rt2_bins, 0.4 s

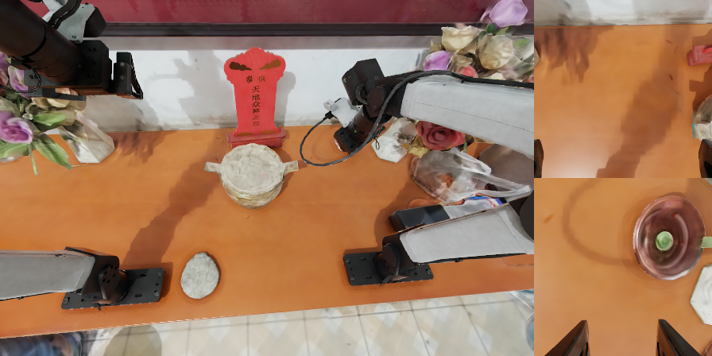R 306 -270 122, 38 -14 -91, 46 -83 32, 42. L 273 247 317, 47 -2 -88, -2 -100 1, 98. Camera -80 -1 566, 54 -6 -84, -7 -100 3

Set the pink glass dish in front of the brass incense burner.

0 134 126 106 114 130 143 169 128 128 128 128 128 128 0
